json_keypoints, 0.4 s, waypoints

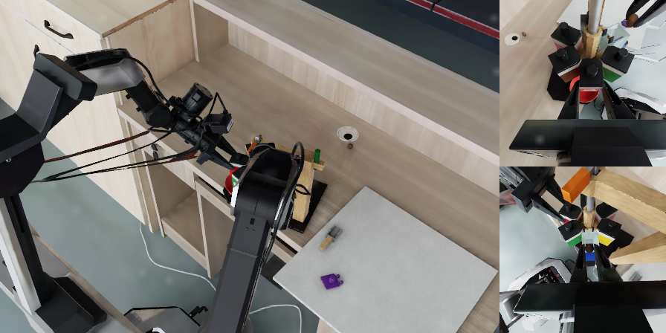R 433 -87 172, 51 64 -58, 78 -63 0, 14. L 459 28 135, 30 -76 -57, -93 -38 2, 34. Camera -151 -547 1073, 50 43 -75, 65 -76 0
{"right": {"points": [371.8, -163.8, 241.6, 419.6, -76.7, 172.2, 446.2, -98.2, 172.0]}, "left": {"points": [423.8, 119.4, 203.7, 434.4, 17.6, 135.5, 484.2, 37.9, 134.3]}}

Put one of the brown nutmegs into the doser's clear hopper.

{"right": {"points": [379.8, -155.9, 242.7, 431.0, -70.4, 174.4, 452.9, -88.1, 174.5]}, "left": {"points": [423.6, 119.4, 203.6, 450.1, 24.0, 135.2, 468.6, 31.5, 134.7]}}
